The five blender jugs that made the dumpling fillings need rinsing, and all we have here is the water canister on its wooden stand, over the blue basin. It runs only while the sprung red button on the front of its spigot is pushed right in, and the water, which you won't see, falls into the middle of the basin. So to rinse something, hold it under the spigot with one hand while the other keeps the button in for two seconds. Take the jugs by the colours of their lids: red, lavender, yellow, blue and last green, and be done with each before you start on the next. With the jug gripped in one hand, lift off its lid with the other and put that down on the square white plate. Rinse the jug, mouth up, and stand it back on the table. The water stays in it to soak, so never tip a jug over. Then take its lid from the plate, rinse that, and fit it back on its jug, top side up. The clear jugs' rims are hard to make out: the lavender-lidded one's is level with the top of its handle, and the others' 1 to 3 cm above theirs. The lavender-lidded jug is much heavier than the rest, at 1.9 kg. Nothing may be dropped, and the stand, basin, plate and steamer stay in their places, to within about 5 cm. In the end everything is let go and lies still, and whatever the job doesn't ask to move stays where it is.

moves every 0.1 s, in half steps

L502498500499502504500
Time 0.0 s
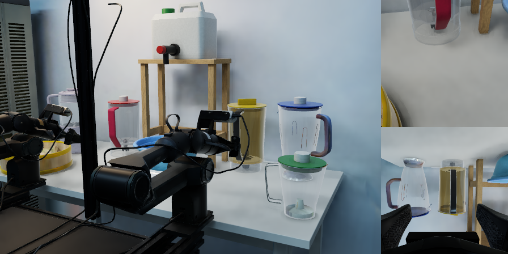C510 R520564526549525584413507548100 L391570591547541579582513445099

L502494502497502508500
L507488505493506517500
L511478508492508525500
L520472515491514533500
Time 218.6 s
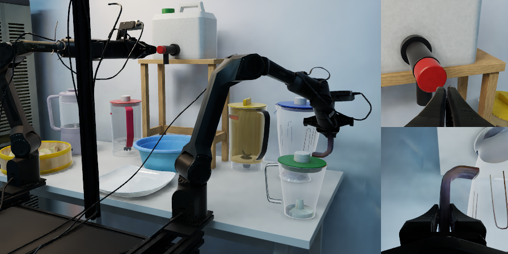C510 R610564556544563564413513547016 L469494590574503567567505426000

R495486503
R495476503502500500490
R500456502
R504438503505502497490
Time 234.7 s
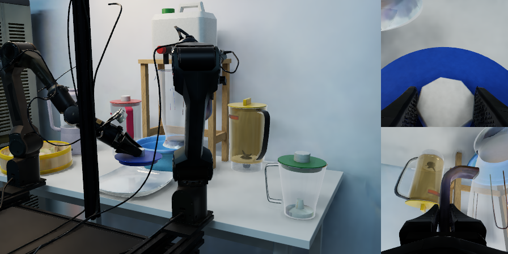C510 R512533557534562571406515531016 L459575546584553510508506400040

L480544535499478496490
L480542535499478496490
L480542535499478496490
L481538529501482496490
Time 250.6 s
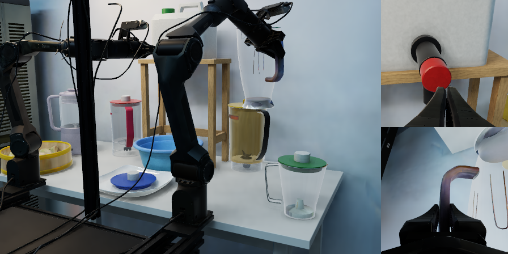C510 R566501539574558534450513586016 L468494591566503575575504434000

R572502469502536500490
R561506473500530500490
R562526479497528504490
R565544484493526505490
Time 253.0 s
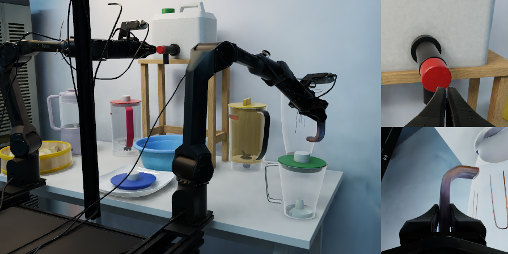C510 R602551551573562528454515587016 L468494591566503575575505434000

R512552514502488498490
R507546507500494500490
R504536501
R502530498
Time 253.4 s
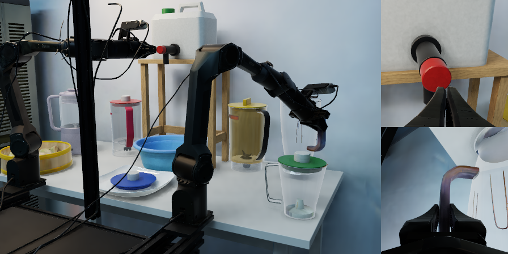C510 R603558552572562530450517585016 L468494591566503575575505434000

R500526498
R498524498
R498522498
R496522497
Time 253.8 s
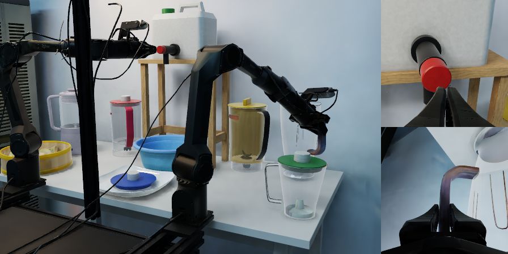C510 R603561552573561530451517585016 L468494591566503575575505434000

R497524495501500504490
R497522495
R497518495
R497512493
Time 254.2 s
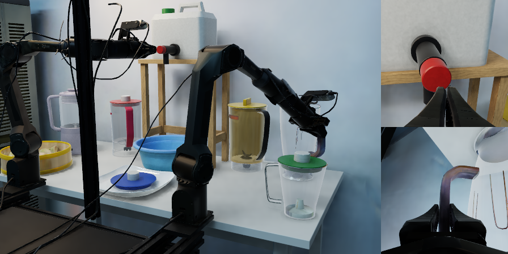C510 R603563553572562531450516585016 L468494591566503575575505434000

R499510494
R499510492
R499510492
R499508494
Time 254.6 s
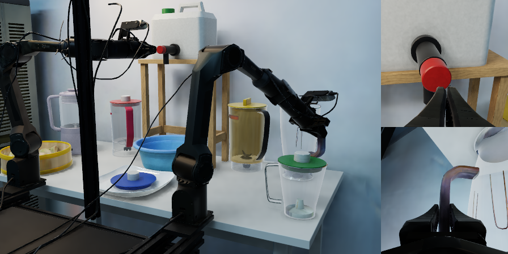C510 R603563553572561531450516585016 L468494591566503575575505434000

R497508493
R497508493
R497506495
R497506495
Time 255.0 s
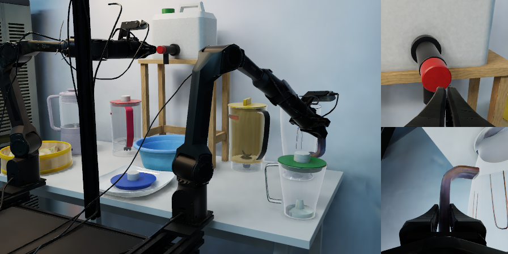C510 R603563552572562531450515585016 L468494591566503575575505434000

R496506497
R496504497
R498504498
R498504498
R498504498
R498504498
R498504498
R498504498
R498504498
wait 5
R500502498498500500529
R500502498498500500529
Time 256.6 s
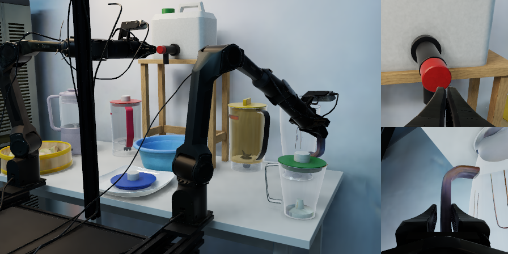C510 R603563552572561532451514586031 L468494591566503575575505434000

R500504498498500502522
R500510498
R500510498
R502510498
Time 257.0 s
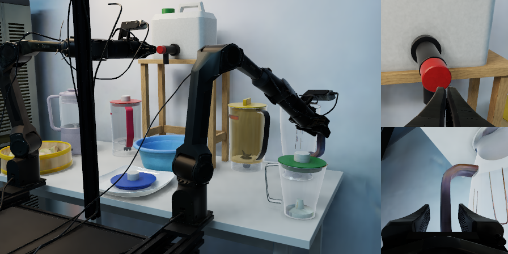C510 R603562552572561532451513586043 L468494591566503575575505434000

R502508498
R502508500
R502508500
R492500497
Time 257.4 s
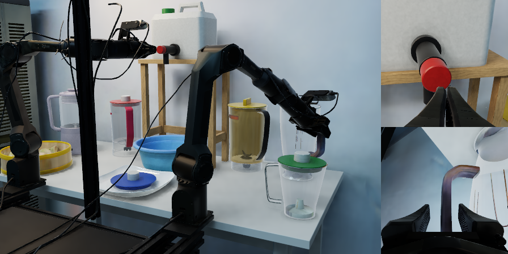C510 R603563552572562531450515586043 L468494591566503575575505434000

R485490492
R472476485
R459464479
R445466477500498500500
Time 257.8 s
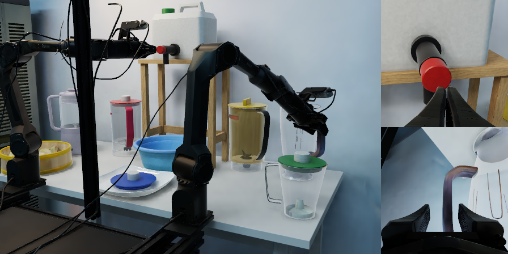C510 R599560550572562531451515586043 L468494591566503575575505434000

R435474478499496504500
R423494488499490508500
R413510497500486512500
R411520502500484514500
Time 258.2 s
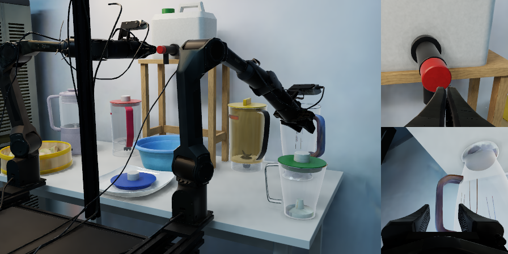C510 R587559548567566534445513583043 L468494591566503575575505434000

R409524510502482514500
R411524514504482513500
R410524518506482513500
R435516514507486509500
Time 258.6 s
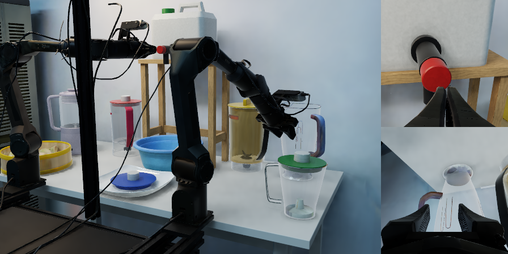C510 R572563550557571540437507577043 L468494591566503575575505434000

R436514518509484507500
R430514523509482507500
R419516526509480507500
R436510520509486506500
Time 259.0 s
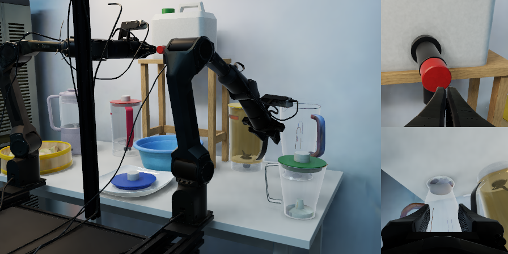C510 R560567553549574547430501571043 L468494591566503575575505434000

R438510519510484504500
R432512522510482504500
R421518524510480504500
R438512519510484502500
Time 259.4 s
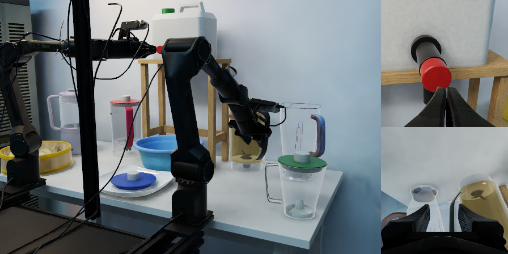C510 R548571556541574553423497563043 L468494591566503575575505434000

R439510517508484501505
R432510518508480499505
R420514520508478499500
R439512515508482499500
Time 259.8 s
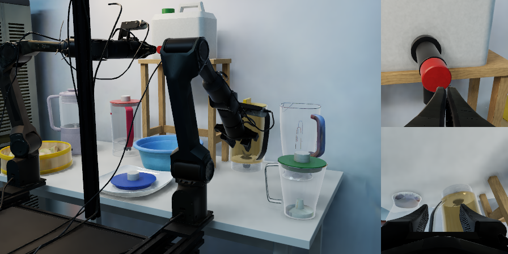C510 R536574558533574559416494554048 L468494591566503575575505434000

R439510513508482499500
R431510513509480497500
R421512516509476497500
R438508510509480497500
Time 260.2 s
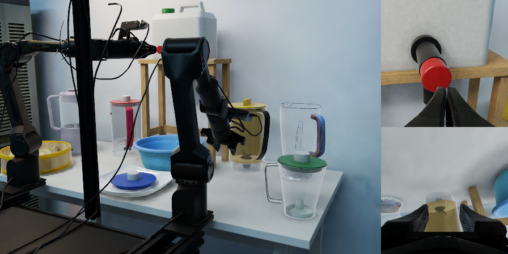C510 R524577560525573564410493543048 L468494591566503575575505434000

R438508508509480495508
R430508509509476493508
R420512510509472493500
R440506507509480495500
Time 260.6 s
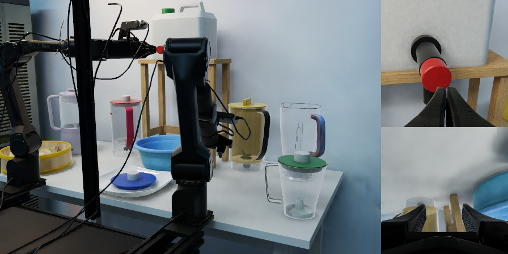C510 R512580561516571568404494529055 L468494591566503575575505434000

R439506505509480495500
R431508503509478495500
R419512501511474496500
R439510501509482495500
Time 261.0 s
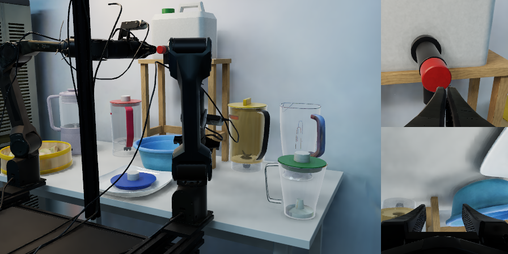C510 R500581562508568573401495515055 L468494591566503575575505434000

R439510499509482497507
R434512496507482497507
R420516493509480497500
R440514495507486497500
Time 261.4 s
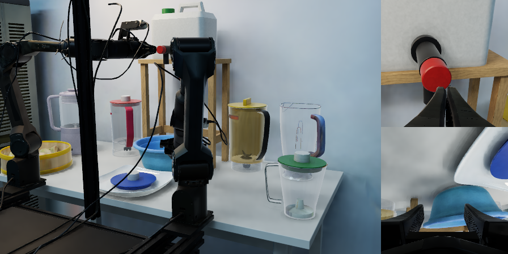C510 R487583561499566575400495503062 L468494591566503575575505434000

R443512491507488497500
R435510490507488497500
R427512487507486497500
R428510483507488497508
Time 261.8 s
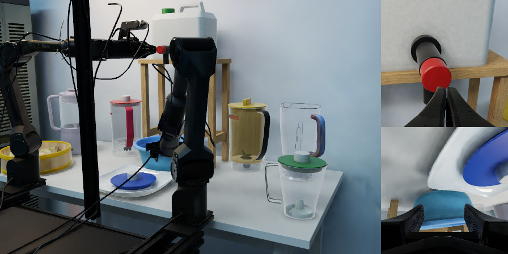C510 R475584559492563577400496493063 L468494591566503575575505434000

R428510481507490495508
R438508480507494495500
R441506479507496495500
R444500481507498493500
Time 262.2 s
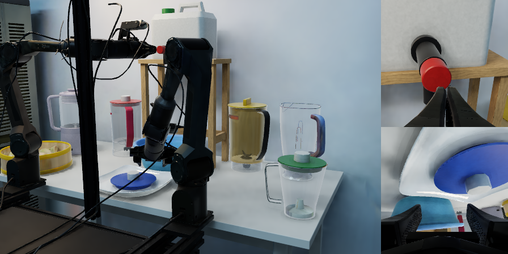C510 R462586555489562577401498487069 L468494591566503575575505434000

R448498484507498493500
R467496491507502495500
R477496492507502495505
R479496491505502495505
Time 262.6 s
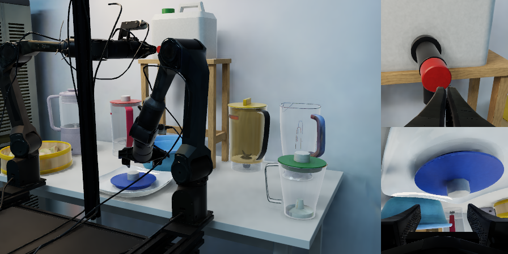C510 R455586553489561578401500485072 L468494591566503575575505434000

R479496491505502495500
R483496493505502495500
R488496496505502497500
R492496497505502497500
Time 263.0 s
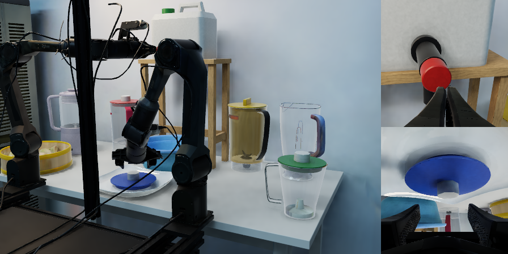C510 R451586551489561579401502485073 L468494591566503575575505434000

R492496497505502497500
R492496497505502495500
R492496497507502495500
R498496500505502497500
